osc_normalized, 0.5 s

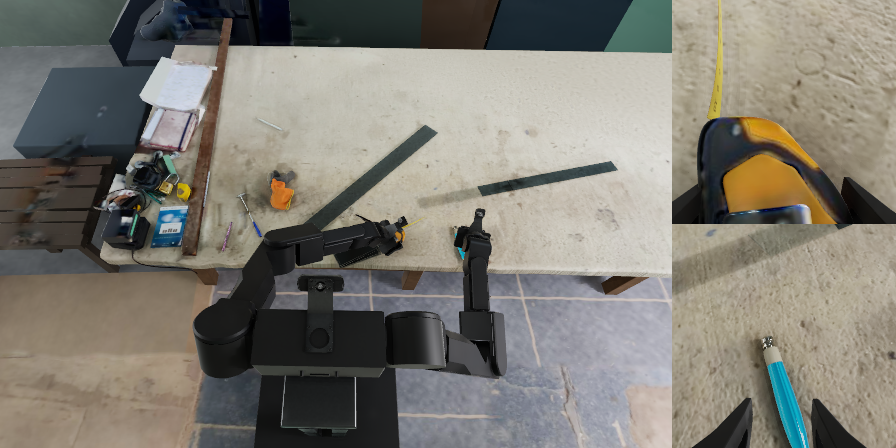R 450 -474 119, 69 -14 -71, -21 -98 -1, 31. L 465 -243 31, 27 -62 -73, -92 -40 0, 66. Camera -190 -35 1278, 50 1 -87, 2 -100 0

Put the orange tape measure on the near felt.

[0.000, 0.000, 0.000, 0.000, 0.000, 0.000, 0.35, -0.004, -0.002, -0.006, 0.000, 0.000, 0.000, 0.13]
